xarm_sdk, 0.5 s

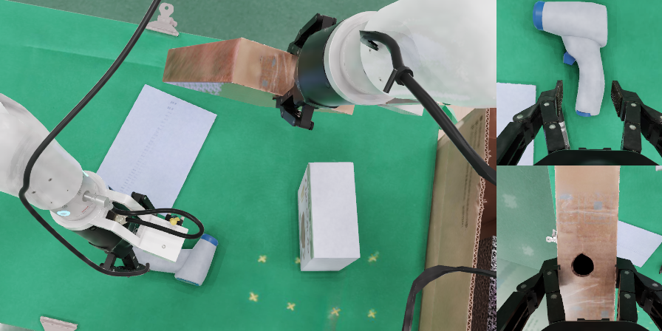R 584 -51 315, 33 28 -90, -94 1 -35, 48. L 367 115 60, -8 -20 -98, -99 13 5, 54. Camera 283 -66 895, 29 6 -95, 21 -98 0
right.set_servo_cartesian([583.5, -51.4, 315.4, -159.0, 15.6, -85.0])
right.set_gripper_position(407)
left.set_servo_cartesian([367.0, 114.5, 60.0, 177.1, -12.3, -96.9])
left.set_gripper_position(463)

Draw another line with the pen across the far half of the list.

right.set_servo_cartesian([583.4, -51.3, 315.4, -159.0, 15.6, -84.9])
right.set_gripper_position(6)
left.set_servo_cartesian([405.1, 196.9, 48.4, 181.6, -26.6, -87.4])
left.set_gripper_position(237)
